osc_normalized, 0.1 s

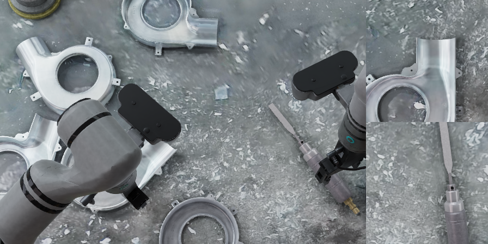R 246 -242 104, -17 -5 -98, 27 -96 0, 55. L 286 114 110, 0 0 -100, -82 -57 0, 29. Camera 124 55 948, 29 -6 -95, -22 -98 0

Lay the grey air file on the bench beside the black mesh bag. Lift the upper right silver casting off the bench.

[0.006, 0.003, -0.040, 0.000, 0.000, 0.037, -0.67, 0.009, -0.013, -0.029, 0.001, -0.001, 0.005, 0.12]
